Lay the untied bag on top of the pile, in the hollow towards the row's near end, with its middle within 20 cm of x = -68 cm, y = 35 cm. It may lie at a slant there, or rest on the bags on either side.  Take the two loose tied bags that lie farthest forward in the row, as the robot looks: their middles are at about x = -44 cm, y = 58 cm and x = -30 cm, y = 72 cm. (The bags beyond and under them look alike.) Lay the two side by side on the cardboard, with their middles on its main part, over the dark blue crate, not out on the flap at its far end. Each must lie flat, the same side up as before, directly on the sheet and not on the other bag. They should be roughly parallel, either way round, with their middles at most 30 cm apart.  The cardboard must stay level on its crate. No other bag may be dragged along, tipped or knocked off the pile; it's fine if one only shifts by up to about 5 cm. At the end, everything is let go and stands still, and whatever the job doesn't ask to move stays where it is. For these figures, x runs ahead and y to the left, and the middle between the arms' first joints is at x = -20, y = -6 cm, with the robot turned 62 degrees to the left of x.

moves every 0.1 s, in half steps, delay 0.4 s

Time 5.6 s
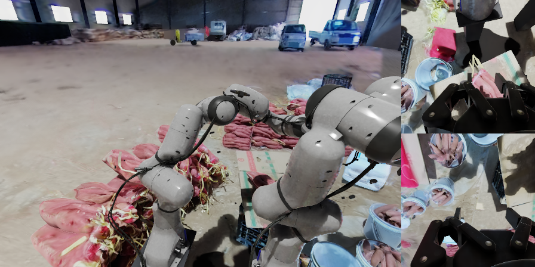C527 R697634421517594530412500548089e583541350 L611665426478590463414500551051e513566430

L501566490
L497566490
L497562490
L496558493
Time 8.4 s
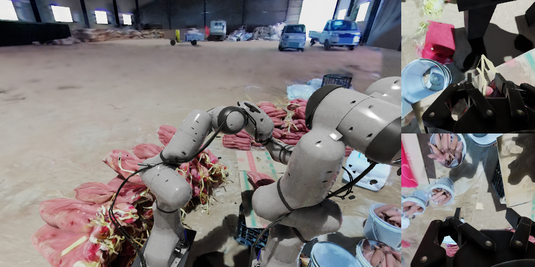C527 R697634421517594531412500548089e583541350 L610695419478591464414499551051e520575432

hold
hold
hold
hold
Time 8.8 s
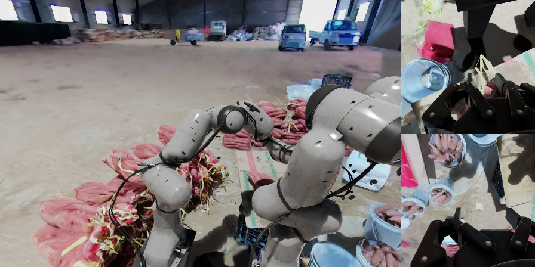C527 R697634421517594531412500548089e583541350 L609694419478591465414499551051e520574432

L497516495
L490532490
L482556480498500501493
L477572474498500501493
L483564477498500501494
L487564477497500499494
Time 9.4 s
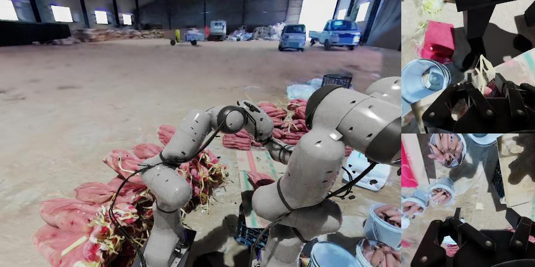C527 R697634421517594531412500548089e583541350 L609696418478591465414499551051e520575432

L493558479497500499494
L496552480499500498495
L499542487
L500540488
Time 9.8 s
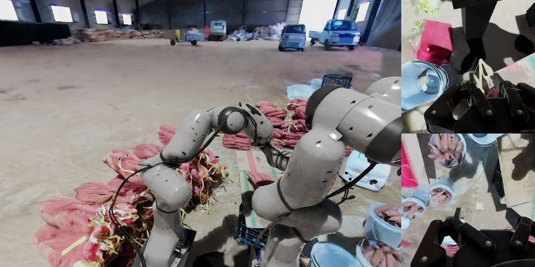C527 R697634421517594531412500548089e583541350 L605704415478591465414499550042e521576432

L502538492
L502538492
L503538494
L503536494
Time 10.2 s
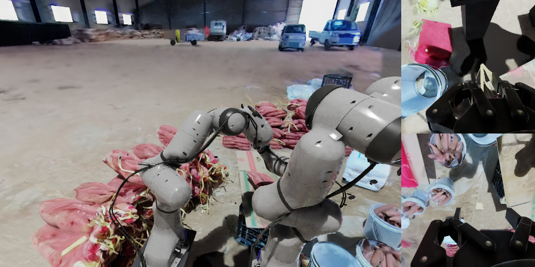C527 R697634421517594531412500548089e583541350 L604708413478591464414499550037e522577432

L505530497498500501478
L506524499498500501478
L507520501498502501481
L509514500500502500490
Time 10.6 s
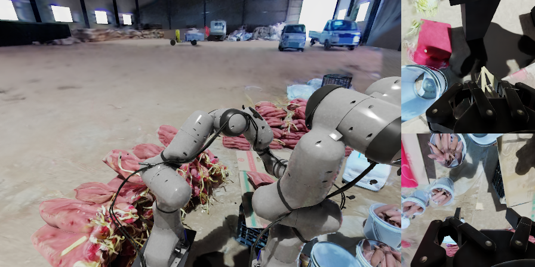C527 R697634421517594531412500548089e583541350 L603711411478591465414499550037e523578432

L507512501
L508510502
L507510501
L507506501
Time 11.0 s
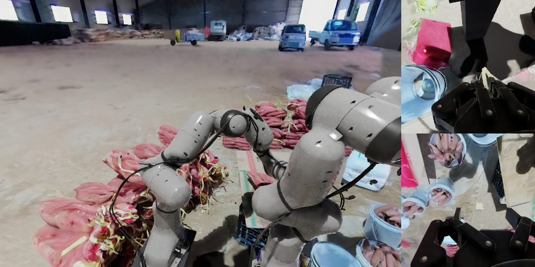C527 R697634421517594531412500548089e583541350 L603713411478591465414499551016e523579432

L504502500
hold
hold
L499496503498500501484
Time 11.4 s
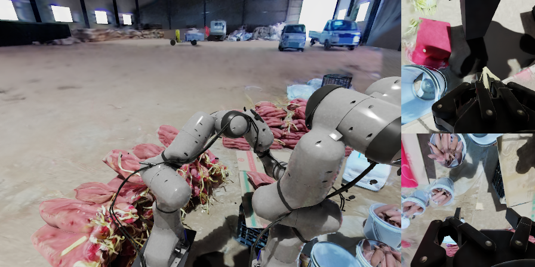C527 R697634421517594531412500548089e583541350 L603714411478591465414499551016e524580432

L499494503498500501484
L499490503498500501486
L498488505500500500491
L499486507500500500491
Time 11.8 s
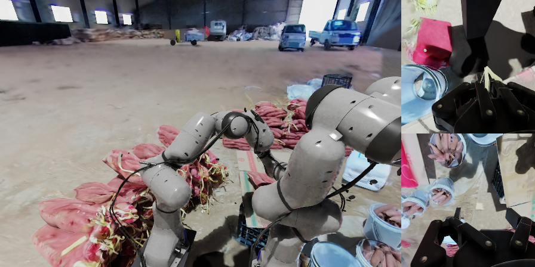C527 R697634421517594531412500548089e583541350 L604715411478591465414499551013e524580432

L500484509500500500491
L500484509
L500484509
L500484509
L500484509
L500484509
L500484509
L500484509
L500484509
L500470509
L501456511498500496491
L503426514497498495491
L505398518495498491491
L507366526493496488491
L507342530491496484491
L506326540489494481491
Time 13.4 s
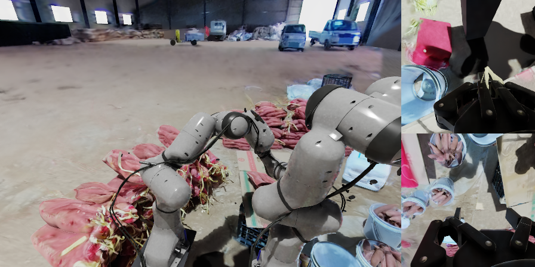C527 R697634421517594531412500548089e583541350 L604713411478591464414499551009e523579432

L495362532493498483491
L492360534492496482491
L493358541491494480491
L498344547489492476491
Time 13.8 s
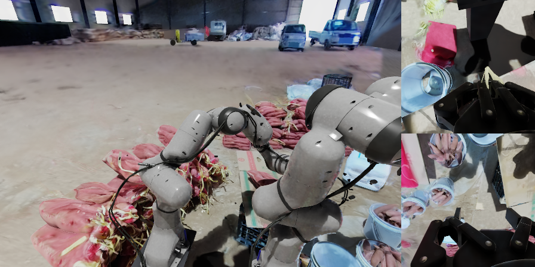C527 R697634421517594531412500548089e583541350 L608697415485590460412506547009e518573433

L501334559488488475491
L503332567490486474491
L502336574491484475491
L507342578491482475491
